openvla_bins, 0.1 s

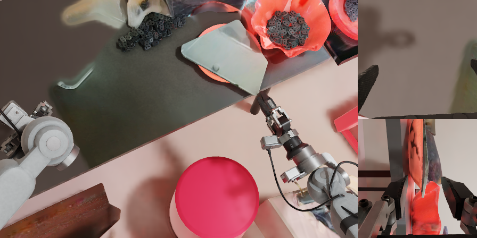R 234 -61 1257, -48 -83 29, 0 -33 -94, 43. L -390 16 1108, -46 -7 89, 61 -75 26, 100. Camera 1200, 0 -32 -95

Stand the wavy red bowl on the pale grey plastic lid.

137 128 122 113 135 129 111 128 128 128 128 128 128 255
